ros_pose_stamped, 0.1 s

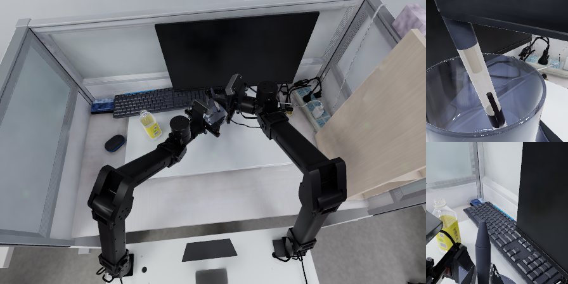R 494 -78 276, 47 87 -15, 88 -48 -3, 10. L 488 -75 195, 66 -74 -12, -74 -67 1, 74. Camera 10 -31 881, 45 -3 -89, -10 -99 -2
right_pose: {position: {x: 0.4935, y: -0.0778, z: 0.2759}, orientation: {x: -0.658, y: -0.378, z: -0.554, w: 0.342}}
right_gripper: {position: 0.0101}
left_pose: {position: {x: 0.4876, y: -0.0747, z: 0.1948}, orientation: {x: 0.686, y: -0.302, z: 0.603, w: 0.274}}
left_gripper: {position: 0.0736}

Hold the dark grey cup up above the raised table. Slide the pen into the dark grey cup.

right_pose: {position: {x: 0.4924, y: -0.0784, z: 0.2735}, orientation: {x: -0.648, y: -0.384, z: -0.559, w: 0.345}}
right_gripper: {position: 0.0000}
left_pose: {position: {x: 0.4877, y: -0.0749, z: 0.1948}, orientation: {x: 0.686, y: -0.302, z: 0.603, w: 0.274}}
left_gripper: {position: 0.0600}
